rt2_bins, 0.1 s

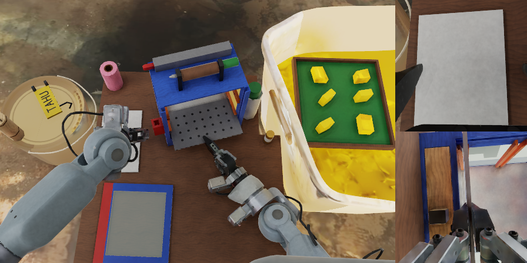R 464 71 63, 77 64 -2, 2 0 100, 5. L 494 307 41, 53 11 -84, 4 -99 -10, 101. Camera 94 79 969, 40 1 -92, 4 -100 0

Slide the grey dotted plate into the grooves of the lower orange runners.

0 130 129 128 128 128 128 255 128 128 128 128 128 128 0
